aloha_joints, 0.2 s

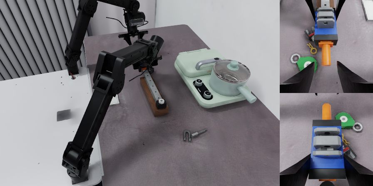R joints 44 141 125 -43 -28 -38, 368 165 72, 0 65 -76, 100 0 0, 52. L joints 17 121 96 -81 41 113, 368 300 96, 0 -68 -73, -100 0 0, 41. Camera 136 -619 687, 19 68 -71, 96 -27 -1
[0.289, 2.103, 1.677, -1.410, 0.711, 1.972, 0.46, 0.771, 2.455, 2.183, -0.756, -0.482, -0.669, 0.59]

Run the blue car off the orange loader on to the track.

[0.281, 2.100, 1.667, -1.397, 0.720, 1.962, 0.46, 0.770, 2.455, 2.183, -0.756, -0.482, -0.669, 0.46]
